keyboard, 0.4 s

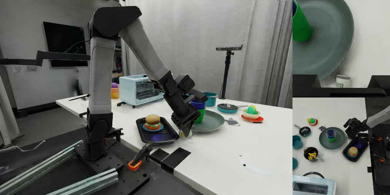R 150 306 546, 53 82 23, 29 8 -95, 26. Camera 327, -1 26 97, 100 3 0

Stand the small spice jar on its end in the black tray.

> d24 r2 s46 e4 x6
